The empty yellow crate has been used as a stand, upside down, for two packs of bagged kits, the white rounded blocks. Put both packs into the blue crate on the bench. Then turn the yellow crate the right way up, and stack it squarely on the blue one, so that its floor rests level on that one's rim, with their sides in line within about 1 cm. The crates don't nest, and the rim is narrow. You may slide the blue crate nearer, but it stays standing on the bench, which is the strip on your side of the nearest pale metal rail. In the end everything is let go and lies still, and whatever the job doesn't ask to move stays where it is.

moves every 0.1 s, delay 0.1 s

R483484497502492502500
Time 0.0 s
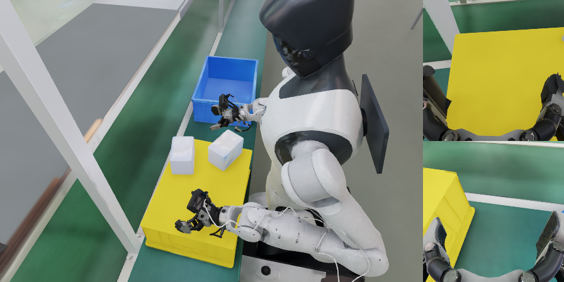C548 R498710481403526503503500600120e637687480 L477707361409527531532499595120e610682319

R465469494504484504500
R456459496506482506500
R457460496506482506500
R462463493507482504500
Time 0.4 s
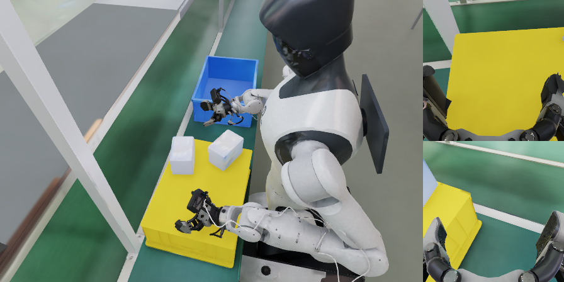C548 R486700477404522483482496598120e626691491 L477707361409527531532499595120e610682319

R465466492507482502500
R470472488508482501500
R474476487509483499500
R481483484509483497500
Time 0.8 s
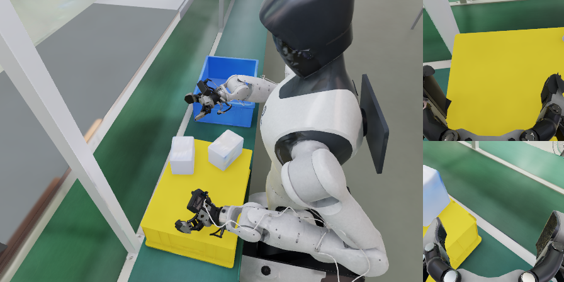C548 R474689472411524460457487589120e607692505 L477707361409527531532499595120e610682319

R486485483509483496500
R492492481510485494500
R495495480511486493500
R499498478511486492500
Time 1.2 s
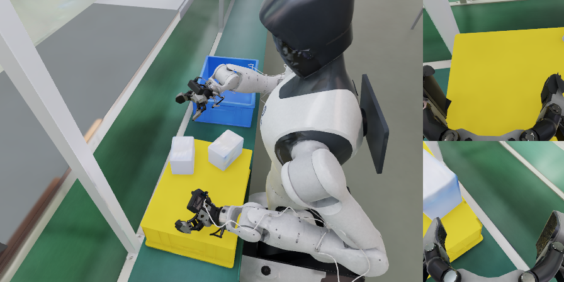C548 R470685463425537445436481574120e590688514 L477707361409527531532499595120e610682319

R500498478511486492500
R501499478511486492500
R500499478511486492500
R500499477511486492500
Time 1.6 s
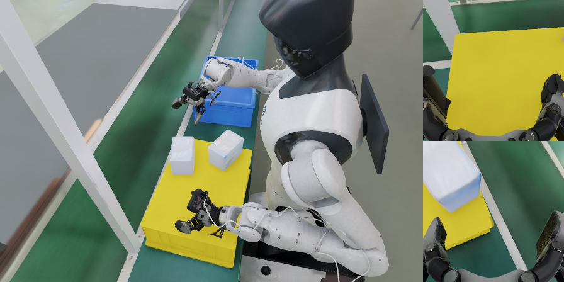C548 R471687454443555439420480556120e575683517 L477707361409527531532499595120e610682319

R500499476510486493500
R500499476510486493500
R501499477511486492500e458472498
R500499477511485492500e459467498
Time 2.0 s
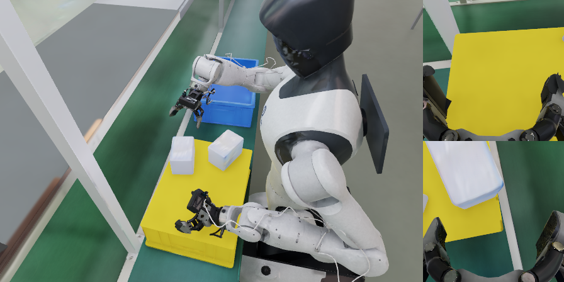C548 R472688445464570439408484536120e560677514 L477707361409527531532499595120e610682319

R500500480512486492500
R499499487507492495500
R499498487505493496500
R501501488507492495500e478473496
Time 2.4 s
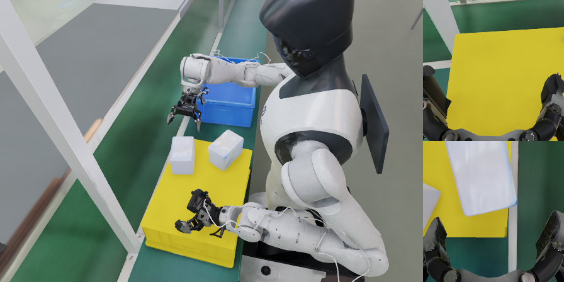C548 R473688438481580444402490519120e546668512 L477707361409527531532499595120e610682319

R501500484507491495500e477468496
R498499494505495498500
R498500495504496498500
R500501494503496497500e490481498
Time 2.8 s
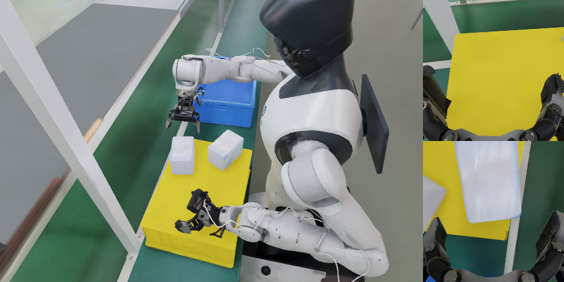C548 R474688433491585449401494509120e539659510 L477707361409527531532499595120e610682319

R501500492503495497500e489476498
R499500496505496498500
R499500494504496498500
R500500492503495497500
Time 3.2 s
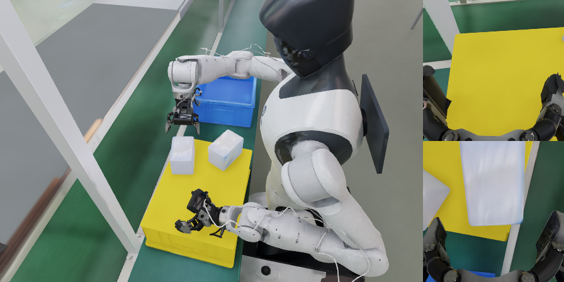C548 R474689430497588452400498503120e535653508 L477707361409527531532499595120e610682319

R500500496502497498500e493478499
Re498480503
R498500504
hold
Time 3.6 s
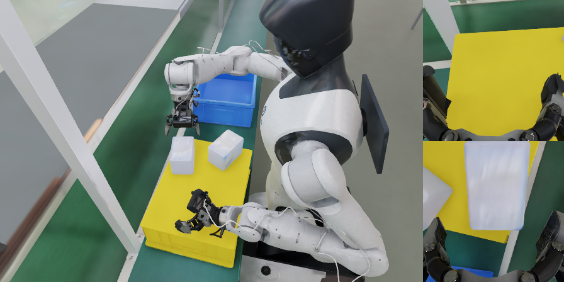C548 R474689429501589454400500499120e533648507 L477707361409527531532499595120e610682319

hold
hold
hold
hold
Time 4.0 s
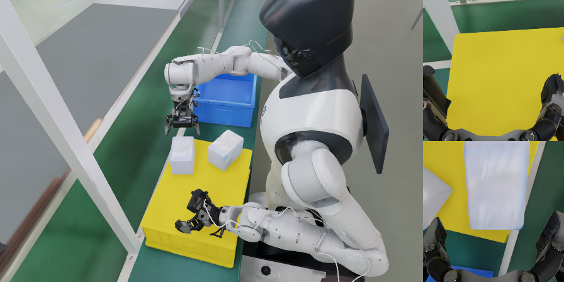C548 R474689429501589454400500499120e533648507 L477707361409527531532499595120e610682319

hold
hold
R500513494
R499526487
R502528485
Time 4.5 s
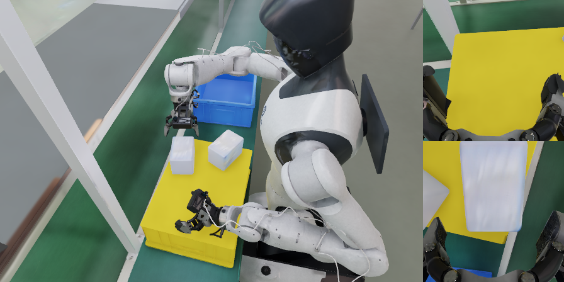C548 R473692427500589454400499499120e533648507 L477707361409527531532499595120e610682319

R502528484e496500494
R501529484e495497494
R501528488
R501515493501500499460
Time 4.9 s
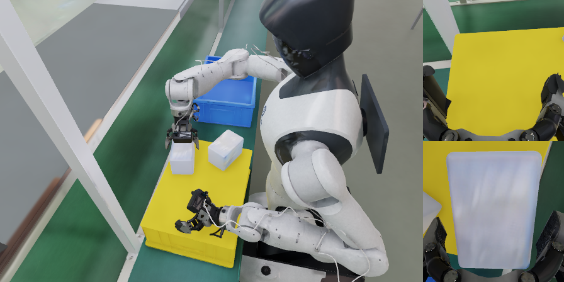C548 R474703421500589454400500499120e531650504 L477707361409527531532499595120e610682319

R502506497500500499460
R502502499500500499460
R502502499500500499460
R502502499500500500460
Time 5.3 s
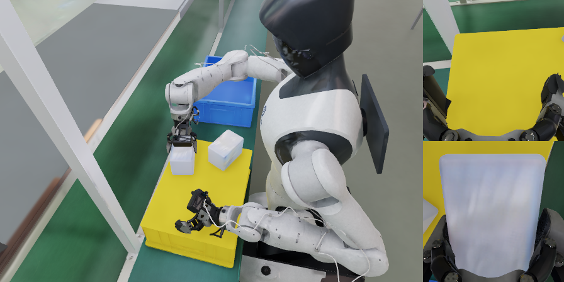C548 R473705420500589454400500499104e531651503 L477707361409527531532499595120e610682319

R502502499500500500460
R502482499
R502462500
R498466499
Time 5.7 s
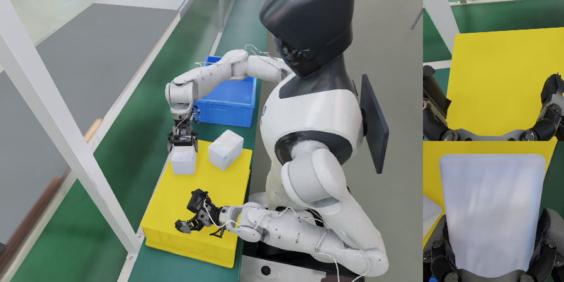C548 R475702420502589455400502499104e531650503 L477707361409527531532499595120e610682319

R496483499e498486501
R499497500e499492501
R499496500
R499496499
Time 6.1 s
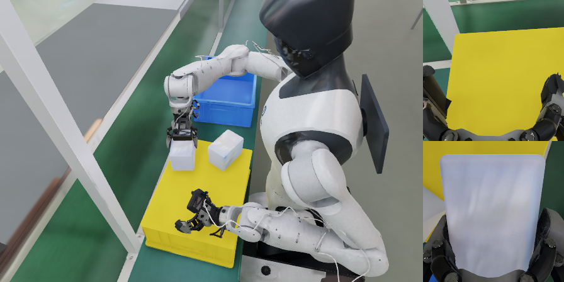C548 R474697420501589455400501499104e530645503 L477707361409527531532499595120e610682319

R499496499
R499497499
R499497499
hold
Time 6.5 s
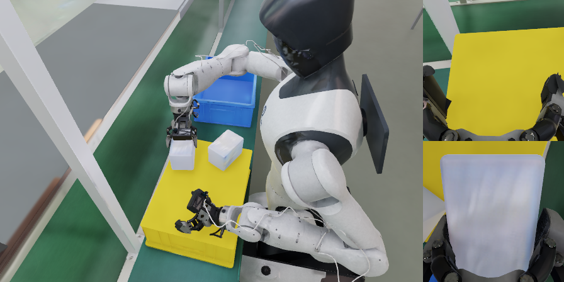C548 R474696420501589455400500499104e530645504 L477707361409527531532499595120e610682319

hold
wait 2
R502500515500504500490
R505500530500509500490
R506501539500512500490
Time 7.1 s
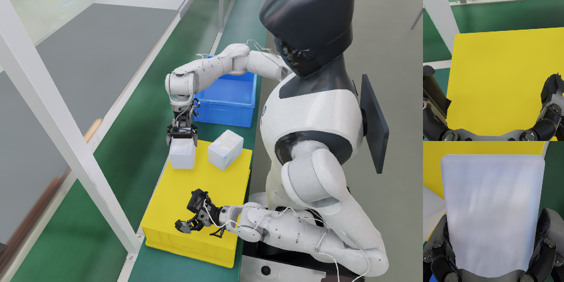C548 R474695423499589454400500503103e532645506 L477707361409527531532499595120e610682319

R505501526500507500490
R505501526500507500490e517492519
R506501531500509499490e522491522
R506502540501511499490
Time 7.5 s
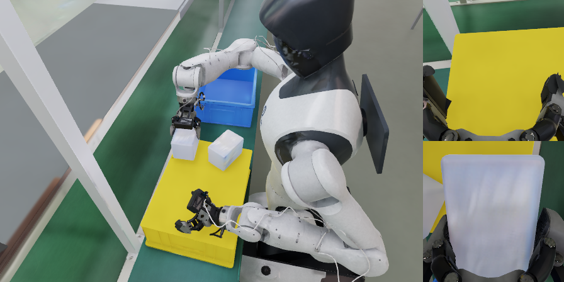C548 R476695435493589454401500516103e540644515 L477707361409527531532499595120e610682319

R505501527501508500490
R506501527501508500490
R507501531500509500490
R506501539500511500490
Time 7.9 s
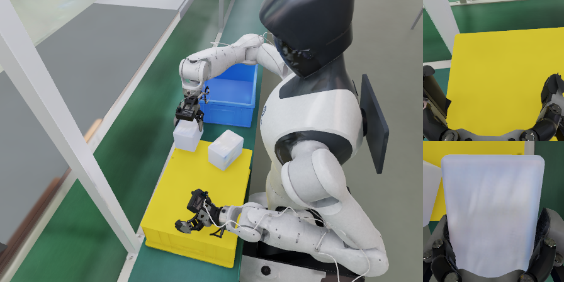C548 R478695448488589456404501528103e548643522 L477707361409527531532499595120e610682319

R505501526500508500490
R505501526500508500490
R507501531500509500490
R507502539501511500490
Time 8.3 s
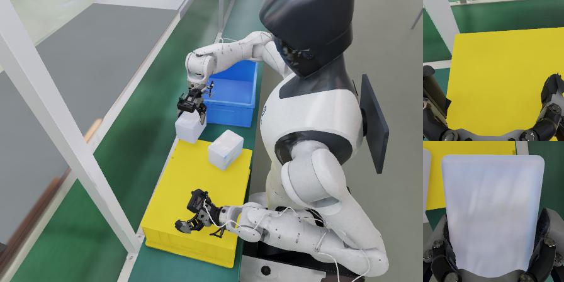C548 R480695460482589458408500540103e558642528 L477707361409527531532499595120e610682319

R505501526500508500490
R506501526500508500490
R508501531500510500490
R509502538500512499490
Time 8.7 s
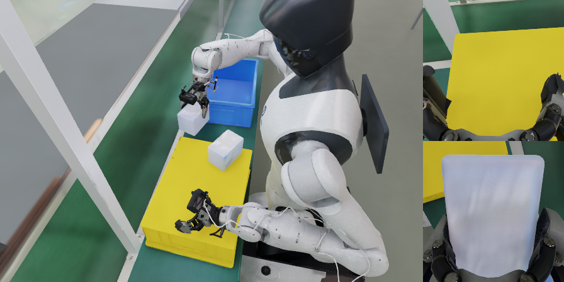C548 R482695472476589461414500552103e567642532 L477707361409527531532499595120e610682319

R507501526500508499490
R508501525500508500490
R510501530500510500490
R511502538501512500490
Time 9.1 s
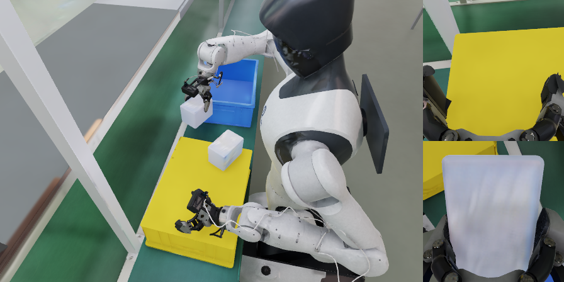C548 R485695483472589464422501563102e576641534 L477707361409527531532499595120e610682319

R508502526501508500490
R508501526500508499490
R510501530500510499490
R512501538500513500490
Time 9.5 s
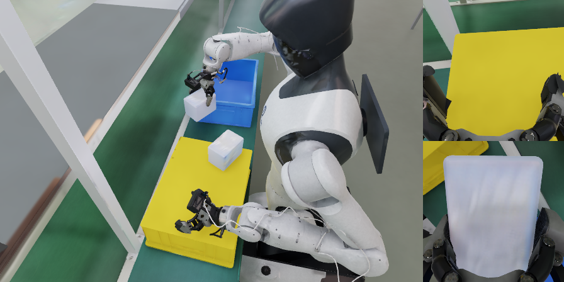C548 R489695495467589468431501572101e585640535 L477707361409527531532499595120e610682319

R509501527500509500490
R510502526500509500490
R512502530500510500490
R515502537501512499490
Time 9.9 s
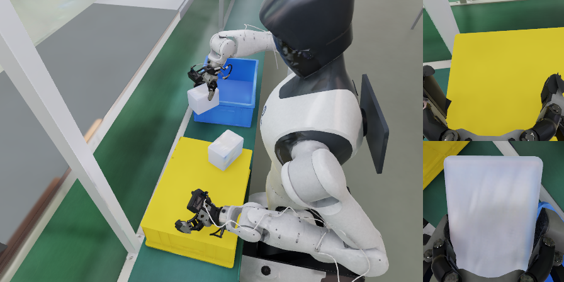C548 R492695507463589473442500581101e593640535 L477707361409527531532499595120e610682319

R511502526500509499490
R511501527500509499490
R514501531500511500490
R516502538500513500490
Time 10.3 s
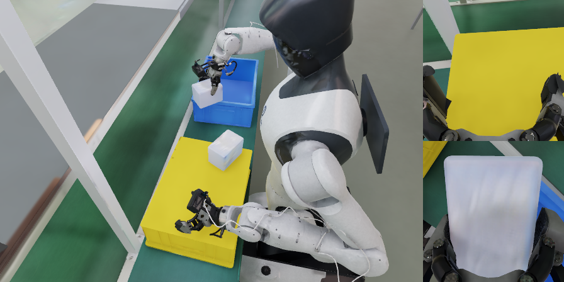C548 R497695518460589478453501588101e600639535 L477707361409527531532499595120e610682319

R512502527500509499490
R513502526500510499490
R515502529500511499490
R518502536501513499490
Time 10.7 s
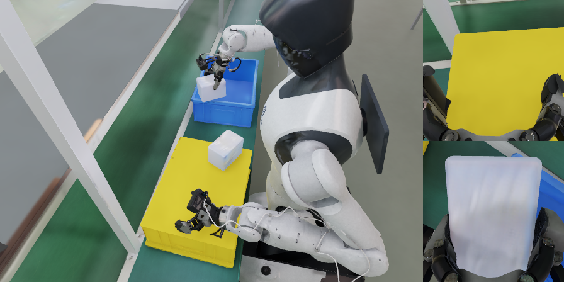C548 R502695529457589484467501594100e607638533 L477707361409527531532499595120e610682319

R513502526500509499490
R513502526500509500490e511491496
R515502530500511500490e512490496
R520503537501513499490
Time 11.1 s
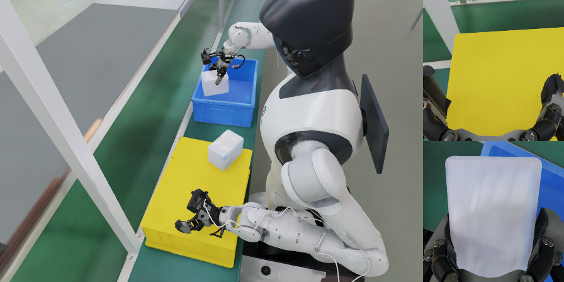C548 R506695540454589490480501598100e612636532 L477707361409527531532499595120e610682319

R514503526500509499490
R513502526500509499490
R516503530500511499490
R519502537500514499490
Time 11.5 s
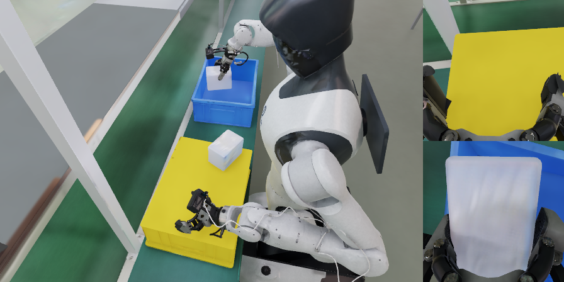C548 R512695552454589497494500600100e616635530 L477707361409527531532499595120e610682319

R514502525500510499490
R514505524500509499490
R516508529500511499490
R520509537500513499490
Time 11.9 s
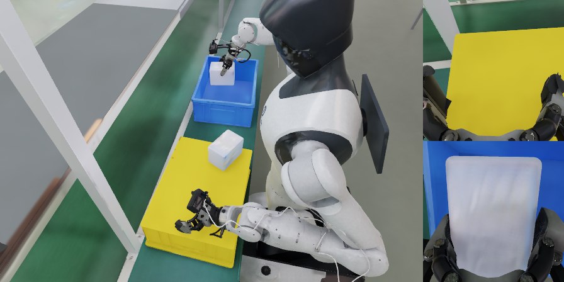C548 R517696562454589504509500600100e618634529 L477707361409527531532499595120e610682319

R514507525500509500490
R513513523500508500490e500493499
R514519525499509499490e498494501
R520523531500511498490
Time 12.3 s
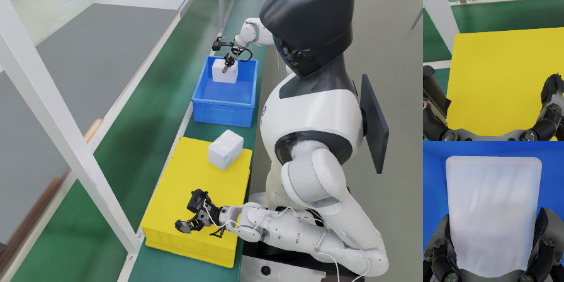C548 R521699573454588510522501597100e619633529 L477707361409527531532499595120e610682319

R513516521500508499490
R510522515500506499490
R508529515500506499490
R513537517499506498490
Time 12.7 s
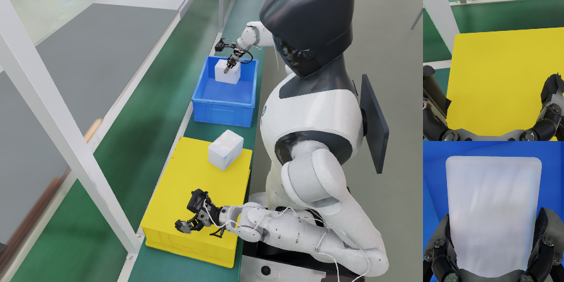C548 R525707582455588515533501594099e617633530 L477707361409527531532499595120e610682319

R510525512499504498490
R508527507500502498490
R504533505500502499490
R507541504
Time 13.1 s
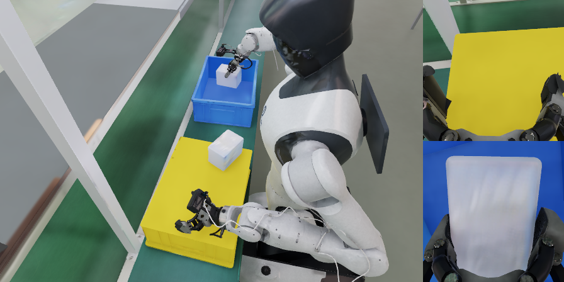C548 R527717586457588517538501593099e614634531 L477707361409527531532499595120e610682319

R506529504
R505529502
R503534501
R505541499
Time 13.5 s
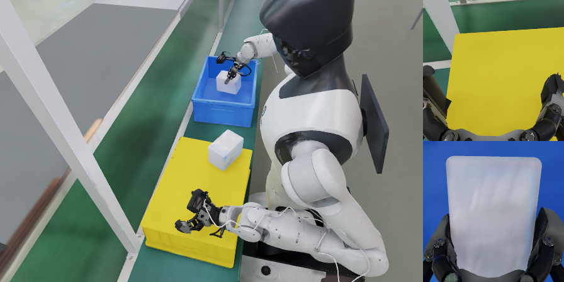C548 R528730587457589517539501592099e610636532 L477707361409527531532499595120e610682319

R505529499
R505523500
R503521501
R504516500500501499521
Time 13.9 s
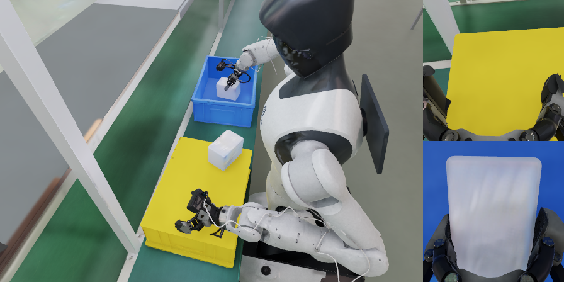C548 R528740587457589517539501592099e605639534 L477707361409527531532499595120e610682319

R504507500500501499521
R505503500500500499518
R504503500
R504503500
